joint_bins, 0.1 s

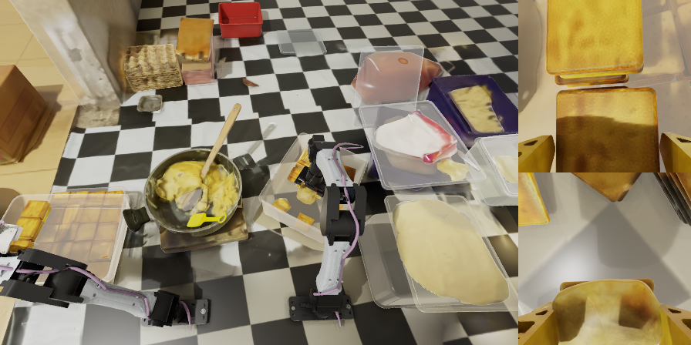R joints -2 118 97 -69 -2 32, 392 -234 78, -1 4 -100, -56 -83 -3, 60. L joints 80 126 114 -58 30 84, 166 708 137, 55 21 -81, -7 -96 -29, 67. Camera -108 -17 967, 55 -3 -83, -3 -100 1

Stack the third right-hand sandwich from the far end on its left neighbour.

129 126 143 114 130 134 154 128 128 135 120 128 128 178
